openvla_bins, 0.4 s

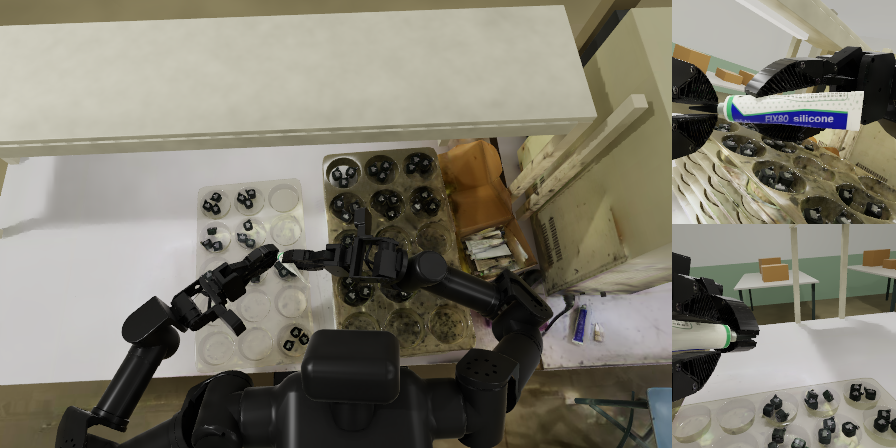R -113 88 1083, -91 3 42, 40 41 82, 25. L -158 70 1111, 76 -55 35, 13 65 75, 8. Camera 1406, 0 -35 -94

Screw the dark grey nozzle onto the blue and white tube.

128 128 129 108 111 145 0 128 129 129 160 157 97 0
